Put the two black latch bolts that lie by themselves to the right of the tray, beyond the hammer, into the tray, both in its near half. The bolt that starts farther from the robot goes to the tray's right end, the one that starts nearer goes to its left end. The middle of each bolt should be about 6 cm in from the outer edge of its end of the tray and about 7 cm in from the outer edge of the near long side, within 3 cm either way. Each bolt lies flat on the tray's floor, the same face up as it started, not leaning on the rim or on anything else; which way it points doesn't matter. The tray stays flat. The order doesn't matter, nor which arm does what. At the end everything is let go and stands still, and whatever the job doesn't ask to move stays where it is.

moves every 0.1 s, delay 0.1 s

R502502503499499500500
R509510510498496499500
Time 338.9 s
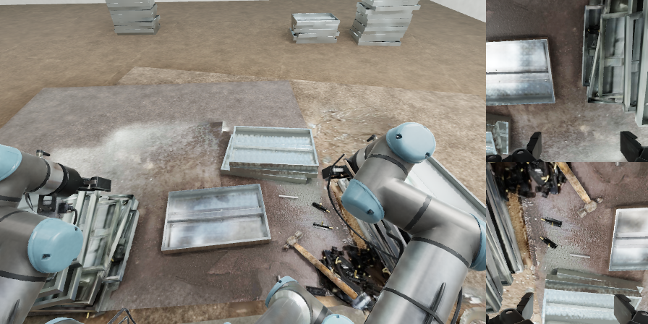C546 R578643369499588547400500497088 L394643359498587548400501494088

R519522522495492497500
R530537536492486495500
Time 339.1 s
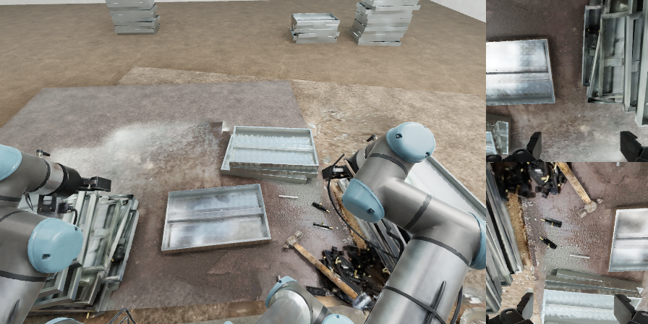C546 R579644370498589546400500496088 L394643359498587548400501494088

R539556550489481493500
R545576562486476491500
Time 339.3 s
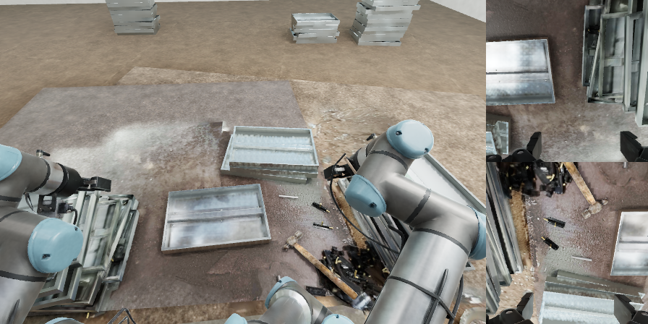C546 R583649375498590543401502490088 L394643359498587548400501494088

R546596571484471490500
R535580556487476492500
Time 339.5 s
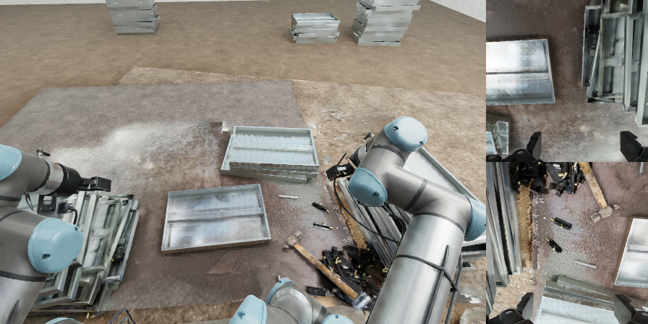C546 R588659383497593537402505479088 L394643359498587548400501494088

R531594558485474492500
R527609558484471492500
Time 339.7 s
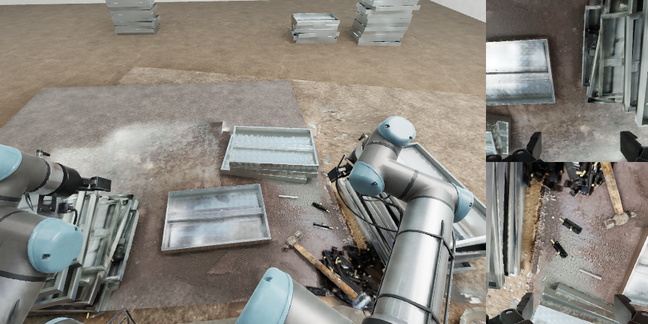C546 R593669390497595531406507468088 L394643359498587548400501494088

R519589546487477494500
R516605547486473494500
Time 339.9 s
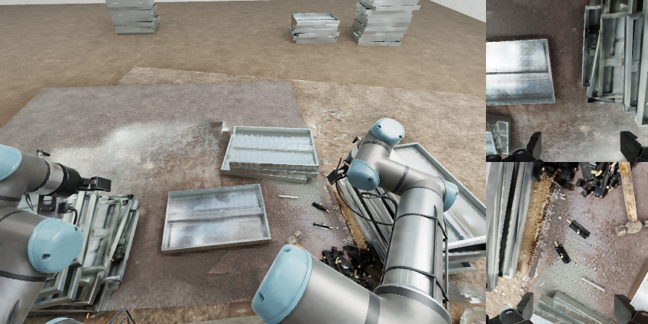C546 R596682397496597524410508457088 L394643359498587548400501494088

R510616545486472494500
R507594534489477495500
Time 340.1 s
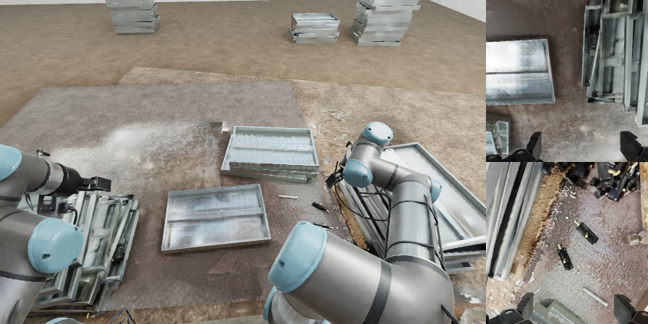C546 R597694402496598519415507447088 L394643359498587548400501494088

R503604532488475495500
R499607527488475495500
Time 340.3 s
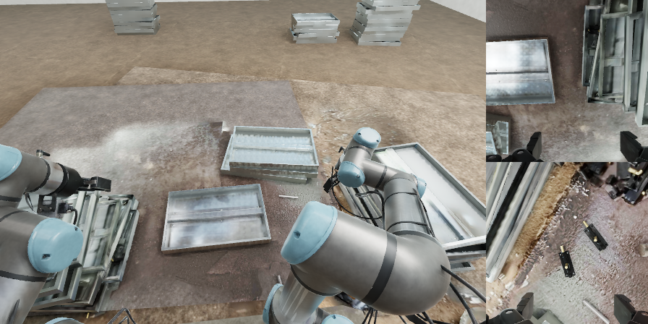C546 R598706407497599513421506438088 L394643359498587548400501494088

R495608522487475495500
R493599517489477496500
